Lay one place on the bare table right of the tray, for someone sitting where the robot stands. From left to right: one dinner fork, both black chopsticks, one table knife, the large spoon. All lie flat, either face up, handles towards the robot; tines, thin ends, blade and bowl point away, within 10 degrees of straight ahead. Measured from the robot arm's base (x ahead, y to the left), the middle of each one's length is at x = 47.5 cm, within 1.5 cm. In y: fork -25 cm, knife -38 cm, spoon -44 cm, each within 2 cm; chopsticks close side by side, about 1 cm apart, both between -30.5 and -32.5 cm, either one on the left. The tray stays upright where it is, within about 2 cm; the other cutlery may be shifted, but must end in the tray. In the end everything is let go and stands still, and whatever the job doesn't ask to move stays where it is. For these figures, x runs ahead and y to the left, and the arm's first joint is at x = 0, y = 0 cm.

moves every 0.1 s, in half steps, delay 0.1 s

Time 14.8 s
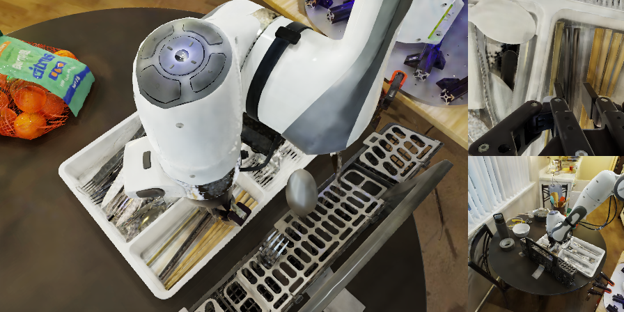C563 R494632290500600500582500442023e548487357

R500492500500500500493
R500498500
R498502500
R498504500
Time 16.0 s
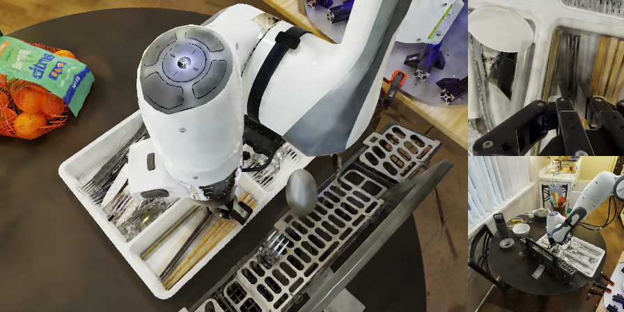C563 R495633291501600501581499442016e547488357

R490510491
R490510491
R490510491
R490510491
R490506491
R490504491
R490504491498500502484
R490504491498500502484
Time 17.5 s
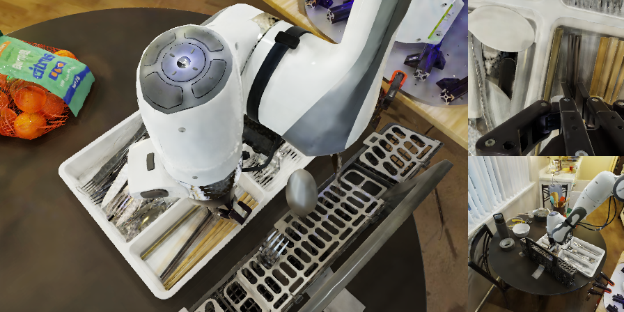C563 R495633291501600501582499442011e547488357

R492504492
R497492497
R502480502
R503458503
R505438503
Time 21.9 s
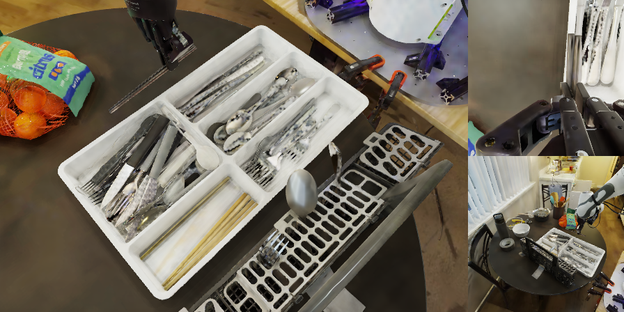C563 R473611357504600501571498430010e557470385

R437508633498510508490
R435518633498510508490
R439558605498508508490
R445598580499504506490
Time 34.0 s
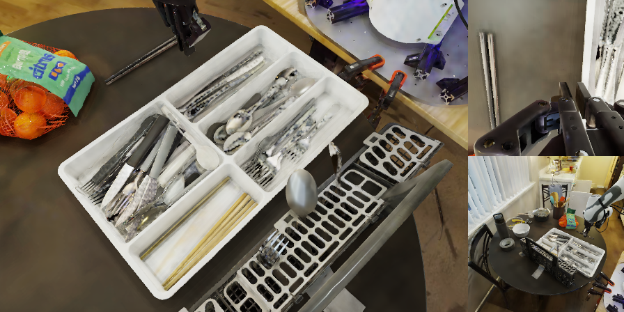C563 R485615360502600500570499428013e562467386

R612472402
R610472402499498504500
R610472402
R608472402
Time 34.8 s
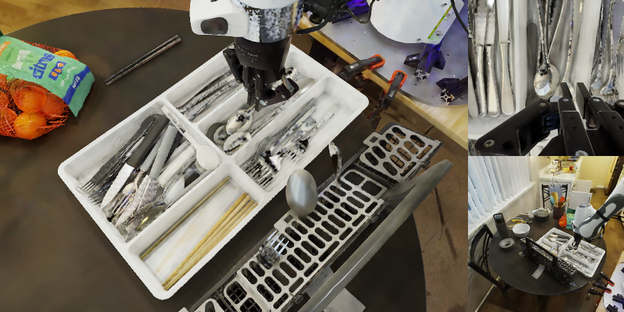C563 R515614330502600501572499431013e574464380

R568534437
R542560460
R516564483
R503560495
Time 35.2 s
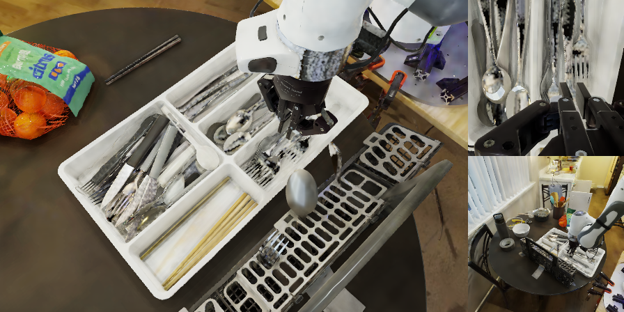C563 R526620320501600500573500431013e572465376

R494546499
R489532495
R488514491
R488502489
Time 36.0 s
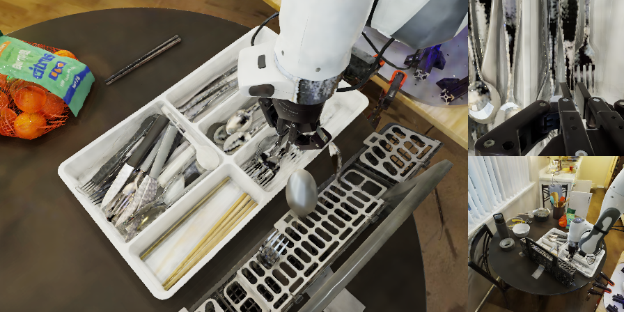C563 R526628319501600500572499431013e564469372

R497494503
R499494504
R501496504
R501496504
R501496504
R501496504
R501496504
R501496504
R501496504
R501496504
R501496504
R503496505
R503498505
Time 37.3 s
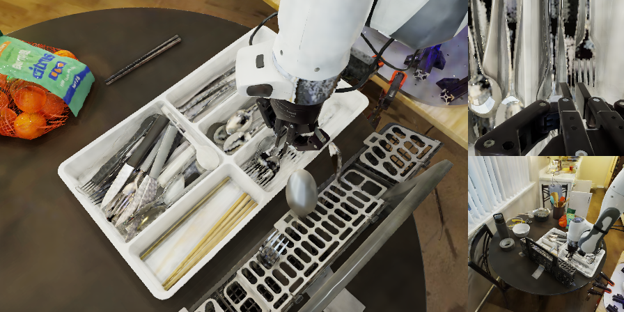C563 R525627319500600499572499430013e565469372

R505498507
R505500507
R505500507
R505500507
R505500507
R505500507
R505502503
R504506501
R502508498
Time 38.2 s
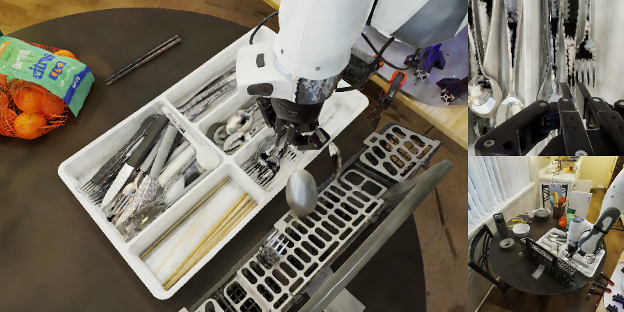C563 R526627319500600500572499431013e565469372

R500512498
R500514498
R501518496
R503520497
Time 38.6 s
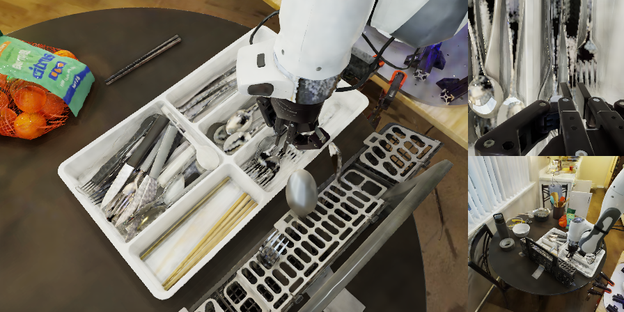C563 R525627320500600500572500431013e565469372

R503522495
R502524492
R500524492
R500526490
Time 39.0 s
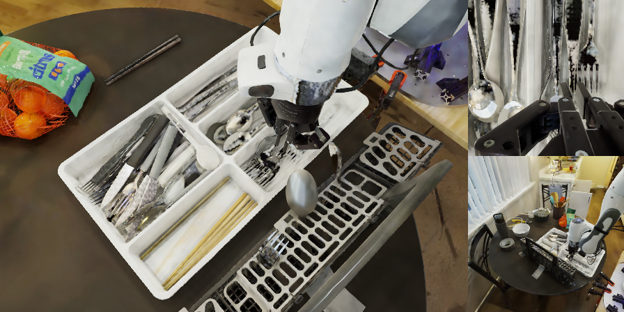C563 R526629321500600501572501431013e564470371

R499526487
R497522485
R496520483
R494516482
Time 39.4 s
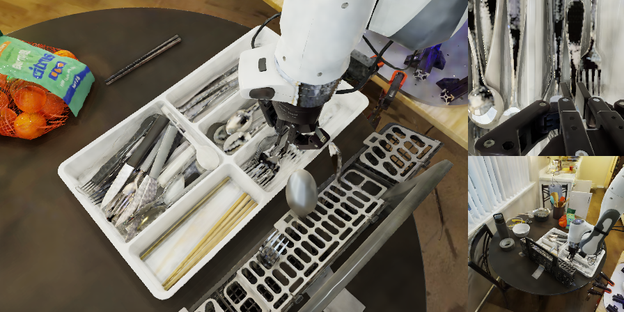C563 R527630321501600502572501431013e564470370

R494516480
R494516480
R494516480
R494516480
R492516482
R493514484
R496512489
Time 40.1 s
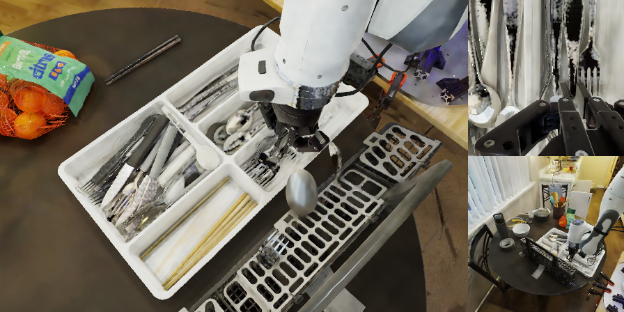C563 R526631320501600501572500431013e563471370

R496506491
R497506493
R497506493
R499506494
R499506494
R499506496
R499506496
R499504496
R499502496
R499502496498498500487
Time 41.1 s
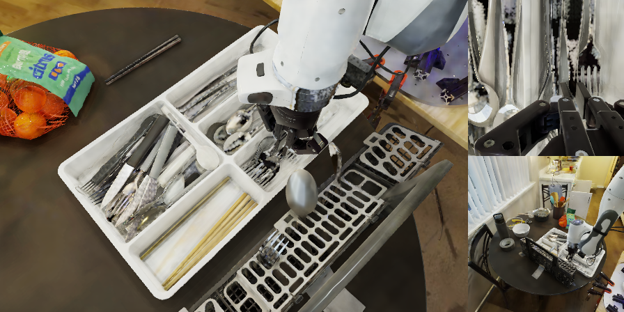C563 R526631320500600500572500431013e562471369

R499502496498498500487
R501502496498498500489
R501502496500498500493
R500502498500498500493
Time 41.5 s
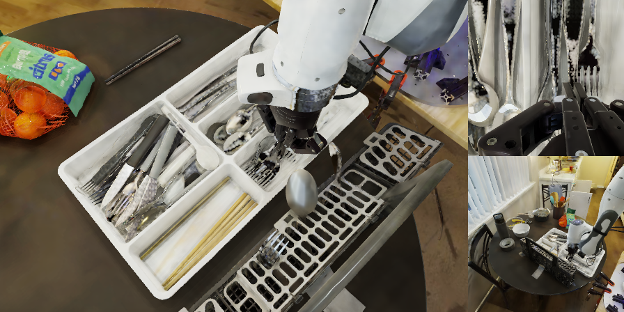C563 R526631319500600500572500431006e562471369

R500502498500498500493
hold
hold
hold
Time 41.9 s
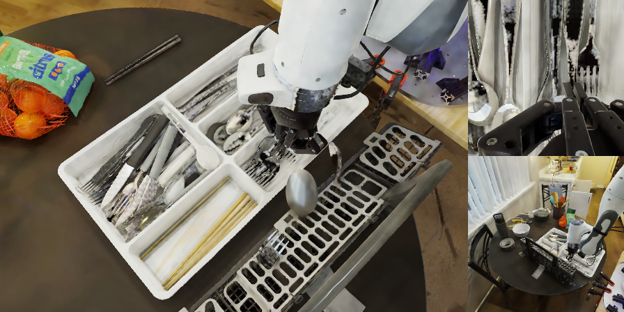C563 R526631319500600500572500431006e563471370

hold
R503490503
R508478508
R510458510
R512436511
R507414514
R506398518
R505416522
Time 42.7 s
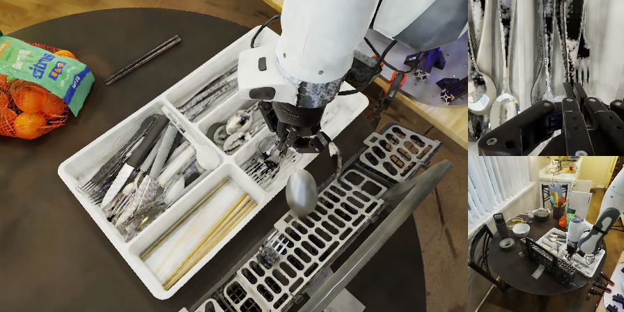C563 R526626317500600499572499431006e566469372

R509440525
R514466528
R516482528
R515488526
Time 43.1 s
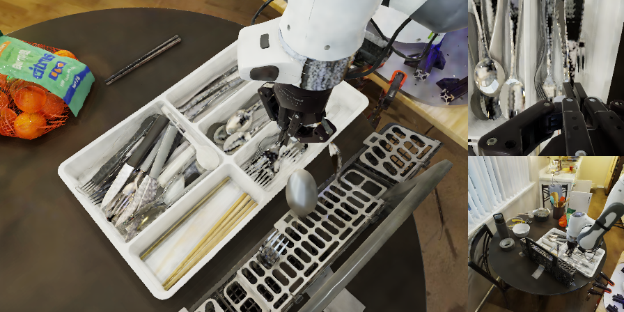C563 R525618317499600499572500431006e573465375

R511488523
R510488521
R510488519
R509488516
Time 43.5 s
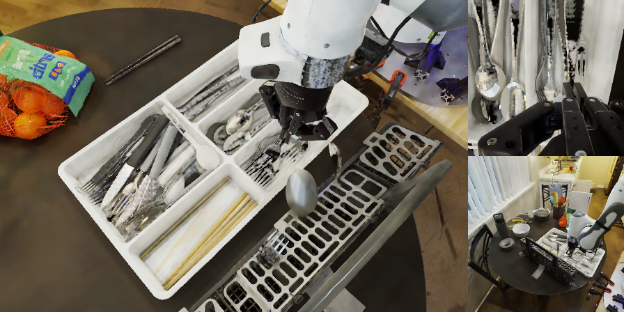C563 R526618318500600499572500431006e573465376

R509488514
R509488514
R507488514
R507490514
R508490512
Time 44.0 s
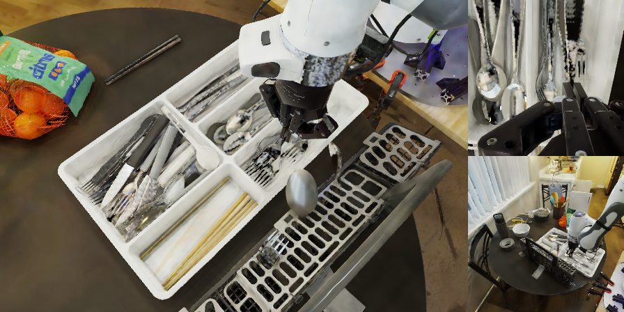C563 R526618319500600499573500431006e574465376

R508490512
R508490512
R508490512
R508490512
R506490512
R504492509
R501494504
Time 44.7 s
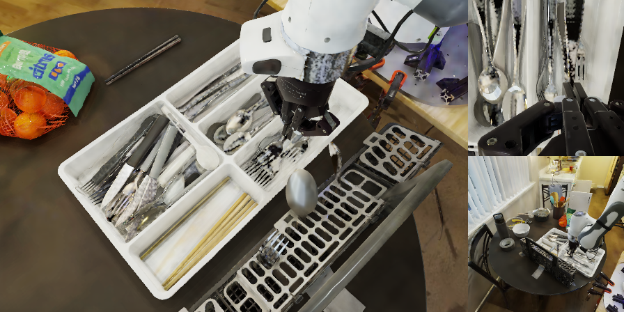C563 R527617320500600500573500431006e575464376

hold
hold
hold
hold
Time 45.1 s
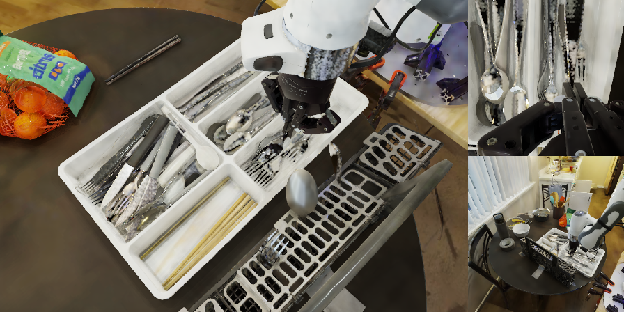C563 R527617320500600500573500431006e576464377

R492494506
R485486511
R459472528498502500493
R435460543
R406464561500504502493
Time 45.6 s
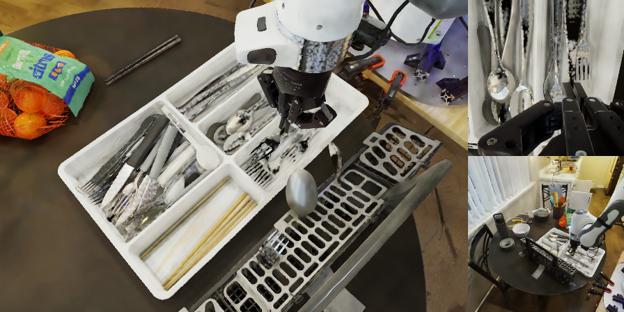C563 R523614323501600500572499431006e577463379

R387472573
R376486578500506500493
R371496579
R370504577
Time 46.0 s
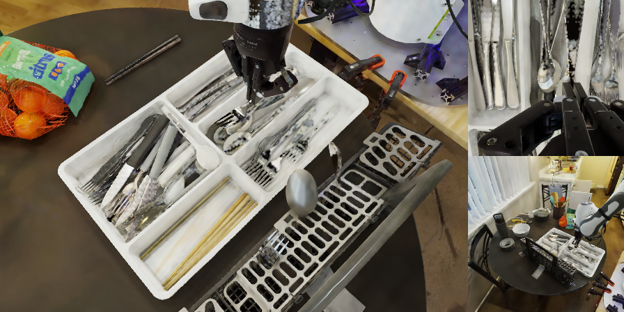C563 R507609336499600500570500429006e576463382

R369510573500504498493
R367516572
R364518574
R361520577502502498493
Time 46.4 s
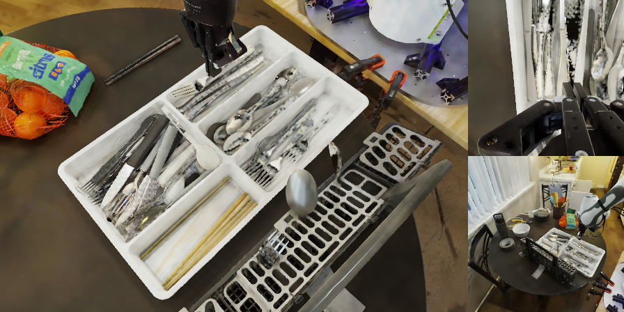C563 R490608348499600498568499427006e570464385

R361522579
R366544576505502497493
R371566573
R399604555
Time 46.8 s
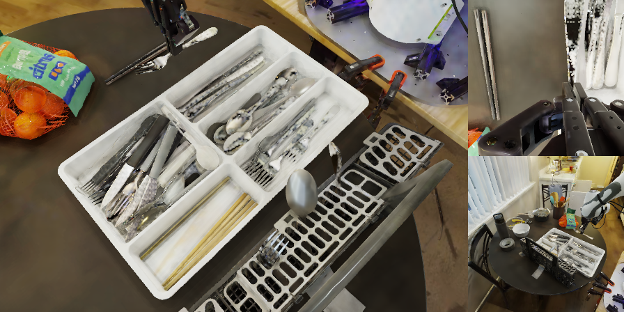C563 R473609359499600498567499425006e559469387

R426636537
R451636518
R464622506
R469594501
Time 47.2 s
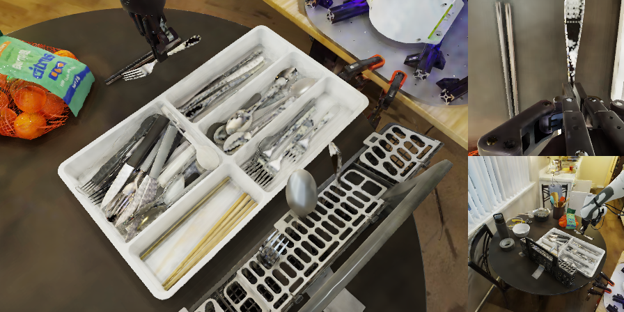C563 R467624364503600498566497425006e547476387

R470570504503500505493
R472554504503500507493
R474546506505500507493
R478538505505500507493
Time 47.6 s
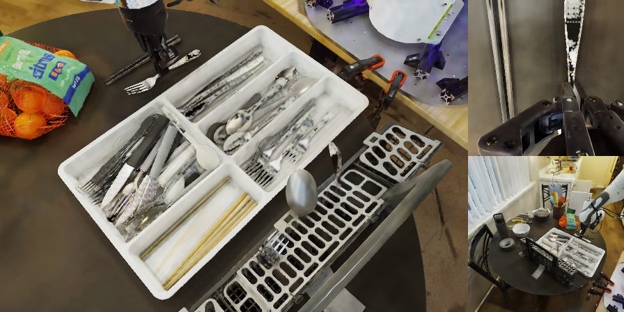C563 R466630363503600498566496425006e542480387

R480534506505500505493
R480530506505500505493
R480526506505500505493
R480526506505500505493
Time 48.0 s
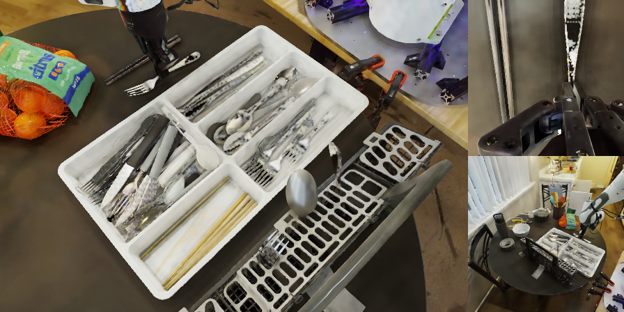C563 R466631363503600498566496425006e541481387

R480526506505500505493
R482526506505500505493
R482526506505500505493
R482528506505500505493
R482528506505500505493
R482528506505500505493
R482526506505500505493
R482526506505500505493
R485524503505500505493
R487520501
R487518501
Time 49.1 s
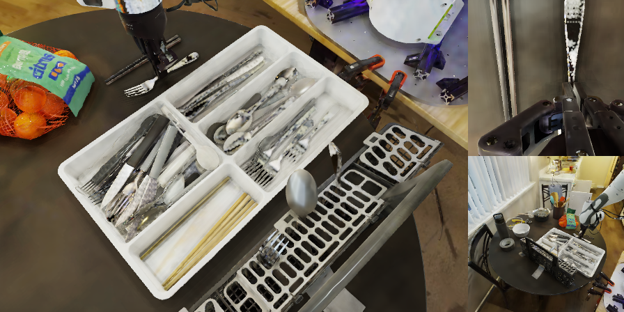C563 R465632364502600499567498426006e540482386

R487516501
R489516502
R489516502
R489516502
R489516502
R489516504
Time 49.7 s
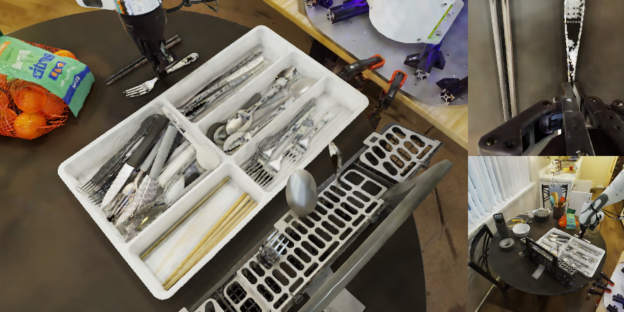C563 R465632364501600499567498426006e540482386

R491516502
R494512501
R496510501
R496510501
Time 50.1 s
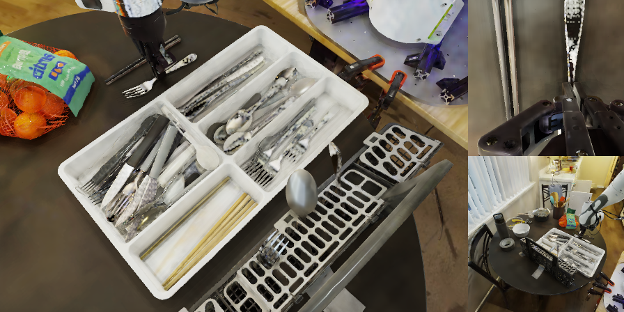C563 R464633364500600500567500426006e540482386

R496510501
R498510502
R498510500
R500510500
R500504500
R500498500
R500498500500500500517
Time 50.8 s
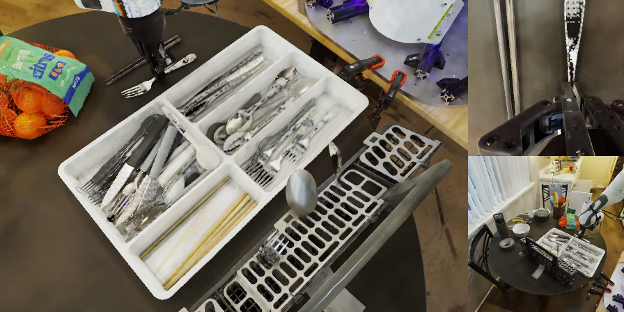C563 R464633364500600500567500426006e540482385

R500496500500500500517
R500494500500500500517
R500492500500500500508
R502472500
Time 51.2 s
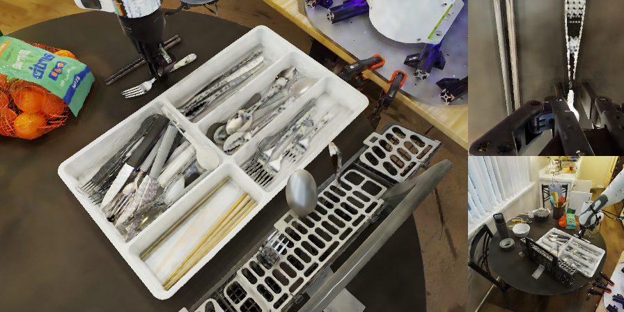C563 R463633364500600500567500426024e540482385

R504452501
R512410501
R524372501
R566366480497500493500
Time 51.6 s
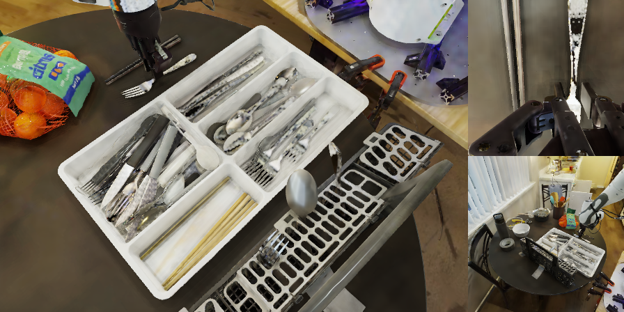C563 R461627364498600500567502426024e544479386

R607376461492500488500
R647416441489502485488
R667450431487500485488
R676474431489500485490
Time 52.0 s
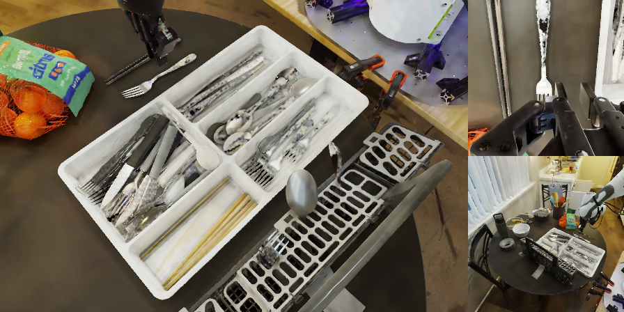C563 R473613355501600497566497425012e555471386

R674482431489500485500
R667484431489500487500
R660482430488500489500
R653490432488500491500
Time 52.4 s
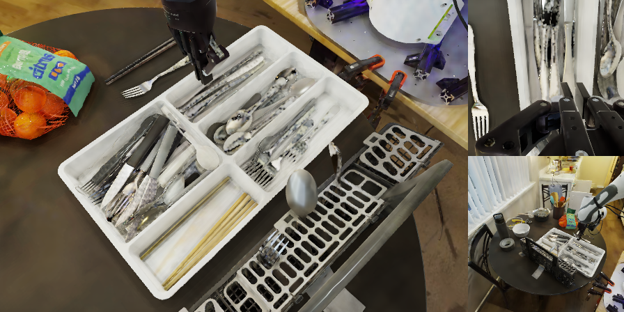C563 R495613342509599491565487425011e564467384

R648498435487500493500
R616530457491500496500
R585558476494498499500
R550564495
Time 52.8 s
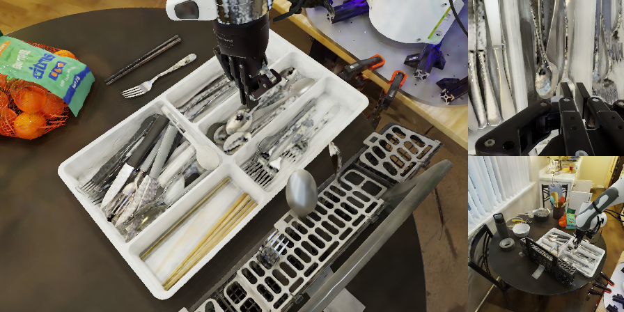C563 R513617332512598487565482426011e569465381

R526562504
R514552503
R508542502
R504524501
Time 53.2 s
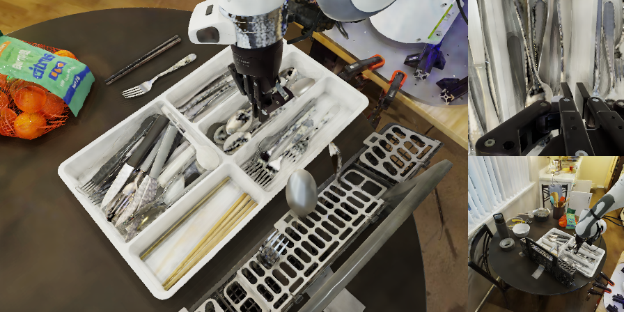C563 R516625332512598487564482426011e564468379

R502510500
hold
R500496500
R500496502
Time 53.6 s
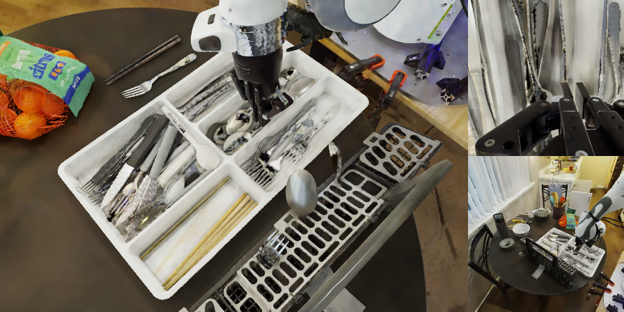C563 R516627332513598487565482426011e561469378

R502496502
R502496502
R502496502
R502496502
R502496502
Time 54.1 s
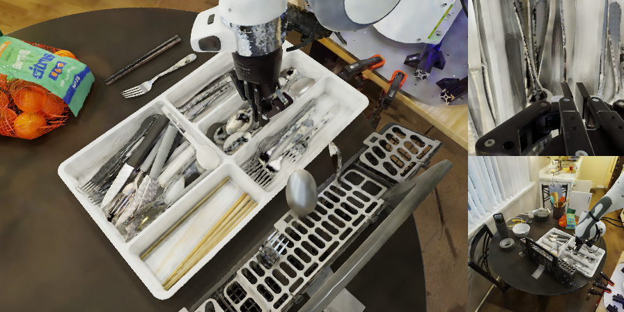C563 R516627332513598487565482426011e561469378

R502496502
R502496502
R502496502
R502496502
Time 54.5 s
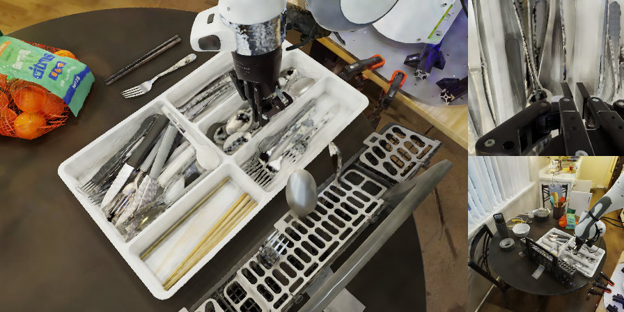C563 R516627332513598486565481426011e561469378

R502496502
R502496502
R502496500
R504496501
R504498501
R506498501
R506500501
R506500501
R506500501
R506500501
R506500501
R504502501
R502506500
R500510500
R500512500
R500516500
R498518500
R498522498
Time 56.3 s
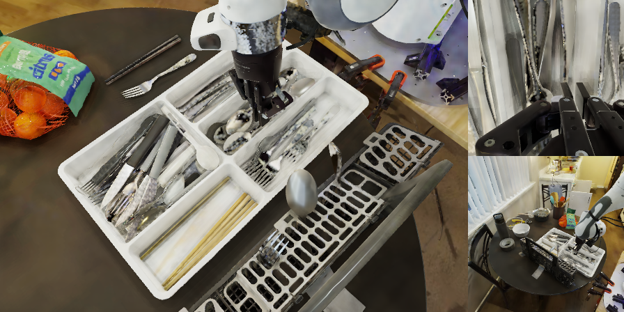C563 R516627332513598486565481427011e561469379

R497524497
R497526497
R495526497
R495526497
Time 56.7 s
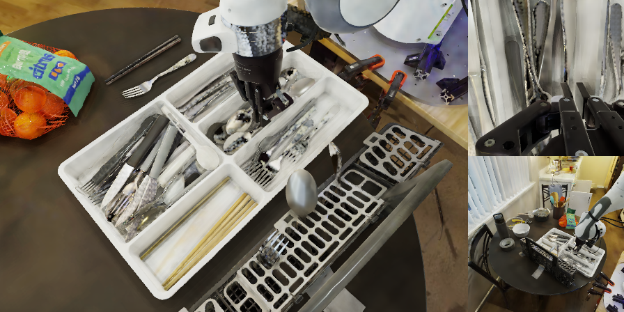C563 R516628333513598486565481426011e560470378

R495526497
R493524496
R493526496
R493522496
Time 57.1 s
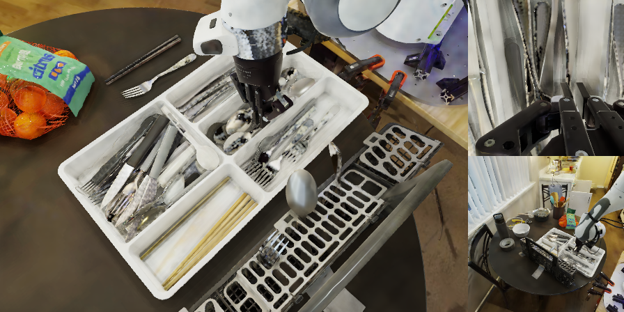C563 R517630333513598486565481426011e559470378

R495520495
R493518494
R493518494
R493516494
R493516494
R493516494
R493516494
R493516494
R495516495
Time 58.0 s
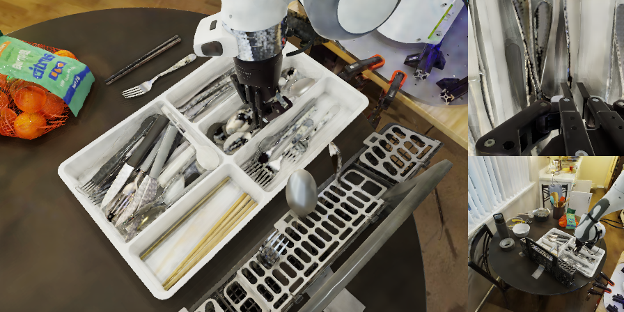C563 R516631333513598486564481426011e557471378

R495512495
R497508497
R498504498
hold
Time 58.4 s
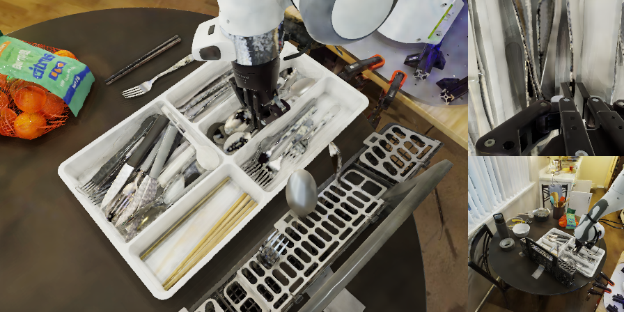C563 R516632332513598485564480426011e556472377

hold
hold
R498500498500500500488
R498500498500500500488
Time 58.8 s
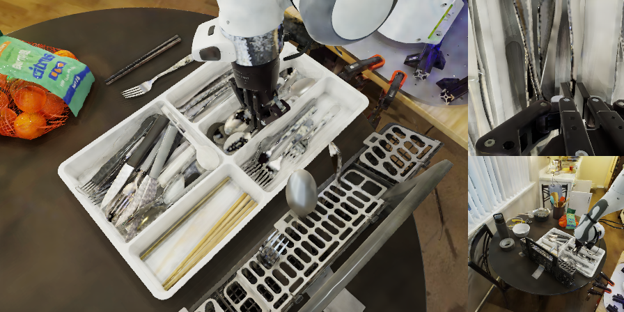C563 R516633332513598486565481427010e556472377

R498500498500500500490
R500500498500500500492
R500500498500500500493
R500500498500500500493
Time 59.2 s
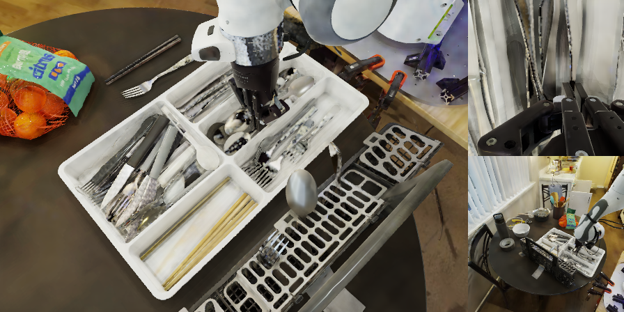C563 R516633332513598485565481426007e556472377

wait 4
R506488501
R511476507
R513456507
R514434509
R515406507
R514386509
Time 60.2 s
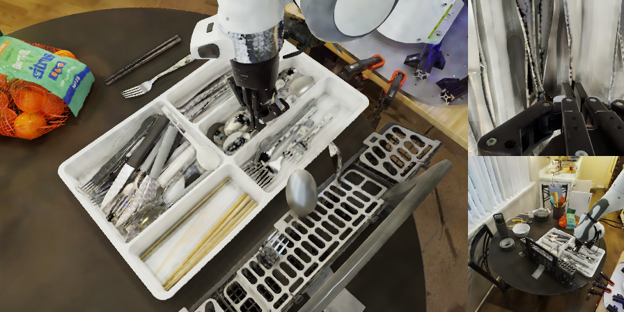C563 R515629331512598485566481427000e560470378

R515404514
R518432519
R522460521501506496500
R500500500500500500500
